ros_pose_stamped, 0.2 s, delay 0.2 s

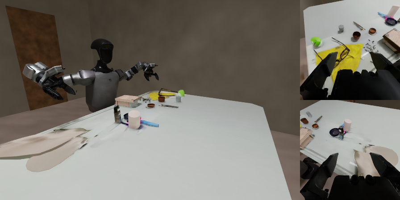R 170 -345 152, 71 39 -59, 47 -88 -2, 81. L 163 348 133, 72 -37 -59, -45 -89 2, 81. Camera 817 -668 317, -54 80 -28, 83 56 0
right_pose: {position: {x: 0.1697, y: -0.3454, z: 0.1518}, orientation: {x: -0.865, y: -0.213, z: -0.440, w: 0.118}}
right_gripper: {position: 0.0813}
left_pose: {position: {x: 0.1633, y: 0.3482, z: 0.1328}, orientation: {x: 0.869, y: -0.201, z: 0.437, w: 0.112}}
left_gripper: {position: 0.0814}

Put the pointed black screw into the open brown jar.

left_pose: {position: {x: 0.1978, y: 0.3303, z: 0.1174}, orientation: {x: 0.839, y: -0.251, z: 0.462, w: 0.139}}
left_gripper: {position: 0.0280}
